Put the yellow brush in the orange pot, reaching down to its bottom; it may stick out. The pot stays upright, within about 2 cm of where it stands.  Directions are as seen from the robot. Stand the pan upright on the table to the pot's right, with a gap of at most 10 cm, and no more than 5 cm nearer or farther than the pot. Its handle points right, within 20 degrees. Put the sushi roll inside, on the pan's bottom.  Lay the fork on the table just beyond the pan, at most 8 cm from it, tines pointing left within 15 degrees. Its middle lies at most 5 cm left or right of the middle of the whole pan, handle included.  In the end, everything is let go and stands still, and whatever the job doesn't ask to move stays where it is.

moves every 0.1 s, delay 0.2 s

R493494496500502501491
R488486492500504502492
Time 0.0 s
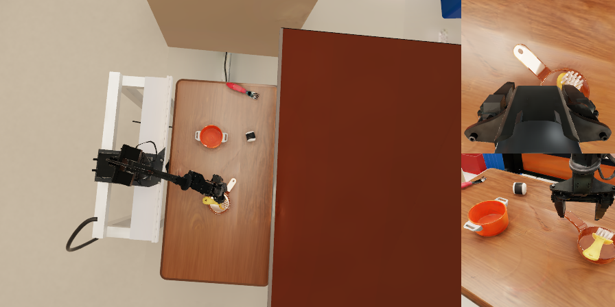C585 R489808243524597496483509598056

R479488485501509505500
R476492479501512506500
R481496482501509505500
R485501486501509505500
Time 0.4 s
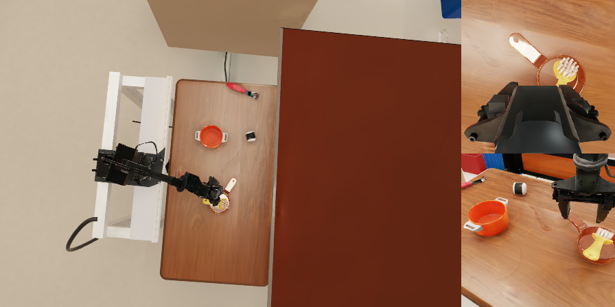C585 R484805240519598495489507599048

R486505488501510505500
R487505489502510505500
R491503492501506504500
R494505494501506504500
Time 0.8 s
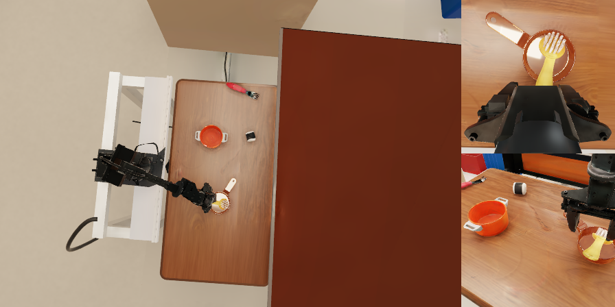C585 R477806235511599495504504600048

R495507496502508505500
R496508496503508505500
R497508496502506505500
R497507496502505504500
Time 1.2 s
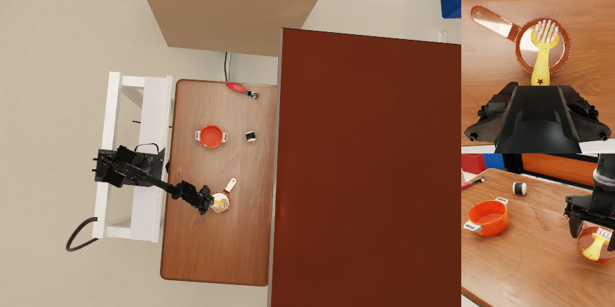C585 R475808234506600497513502599048

R499508497502505504500
R499507497501505503500
R499504497
R500500497
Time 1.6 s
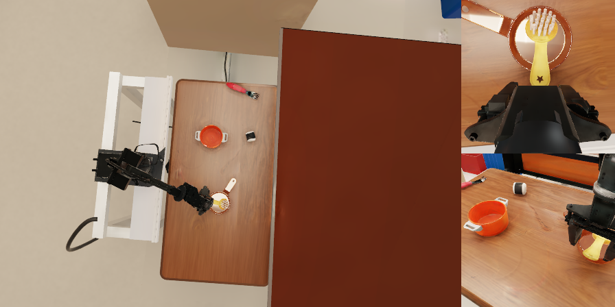C585 R474812234501600500520500598048

R501500497
R501501497
R501500498
R501500498
hold
